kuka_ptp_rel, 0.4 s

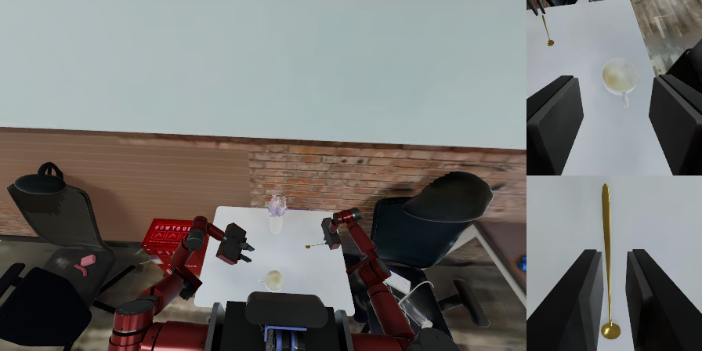R joints 165 -94 34 17 -133 82 96, 542 -315 62, 8 -6 -99, -97 -21 -7, 14. L joints -125 -92 127 -118 -61 104 23, 344 117 281, -12 -70 -71, -99 17 0, 41. Camera -52 46 1213, 69 2 -72, 5 -100 1

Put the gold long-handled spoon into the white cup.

R: PTP_REL {A1 0.00, A2 -0.72, A3 0.39, A4 -4.11, A5 0.35, A6 -2.67, A7 -2.38}
R: GRIP(22.0)
L: GRIP(40.4)
